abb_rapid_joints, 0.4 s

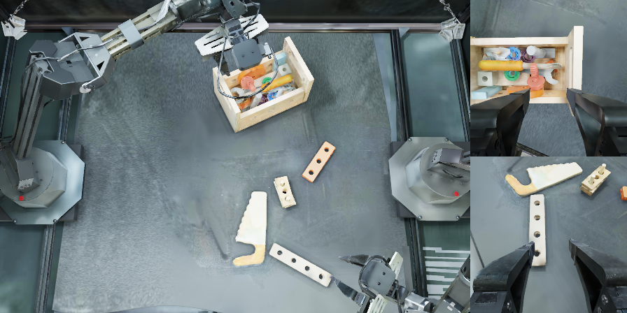R joints 71 11 36 -55 71 134, -211 -215 92, 41 69 -60, 86 -51 1, 39. L joints 32 37 -38 -17 93 96, 227 -5 166, -27 -14 -95, -41 91 -2, 42. Camera -241 5 1034, 29 0 -96, -1 -100 0
T_ROB_R: MoveAbsJ [71.5,10.6,36.4,-55.2,70.6,134.2], vmax, fine, tool0;
T_ROB_R: g_MoveTo 39.2;
T_ROB_L: MoveAbsJ [31.8,36.5,-37.9,-17.2,92.7,96.4], vmax, fine, tool0;
T_ROB_L: g_MoveTo 41.7;

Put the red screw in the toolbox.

T_ROB_R: g_MoveTo 39.9;
T_ROB_L: MoveAbsJ [31.7,30.4,-28.0,-16.8,89.5,97.5], vmax, fine, tool0;
T_ROB_L: g_MoveTo 42.2;
